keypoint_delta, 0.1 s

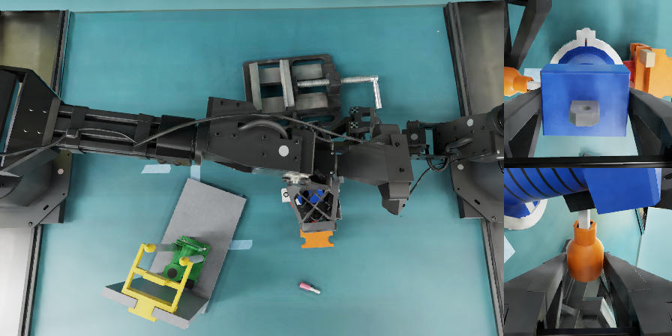R 101 592 175, -95 31 6, -28 -91 32, 25. L 98 546 96, 27 96 1, 6 -1 -100, 58. Camera 673, -2 97 23, 100 2 0

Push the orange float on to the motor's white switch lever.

R500499493495486498502506489 L501505503496503516496501492
